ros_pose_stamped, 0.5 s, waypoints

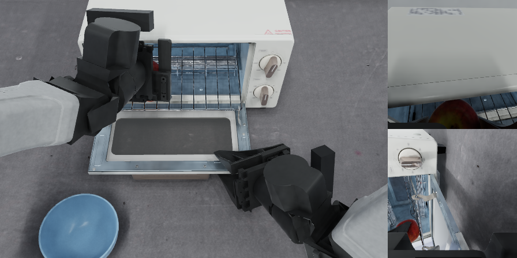R 301 -44 42, 86 30 -42, -40 -13 -91, 38. L 445 85 107, 87 -20 -45, -19 -98 6, 74. Camera -26 17 594, 59 -3 -81, -4 -100 0
right_pose: {position: {x: 0.3005, y: -0.0441, z: 0.0421}, orientation: {x: -0.684, y: 0.491, z: -0.308, w: 0.443}}
right_gripper: {position: 0.0384}
left_pose: {position: {x: 0.4450, y: 0.0854, z: 0.1070}, orientation: {x: 0.850, y: -0.068, z: 0.517, w: 0.076}}
left_gripper: {position: 0.0740}

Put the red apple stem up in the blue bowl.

right_gripper: {position: 0.0397}
left_pose: {position: {x: 0.4459, y: 0.0849, z: 0.1076}, orientation: {x: 0.849, y: -0.071, z: 0.518, w: 0.075}}
left_gripper: {position: 0.0565}
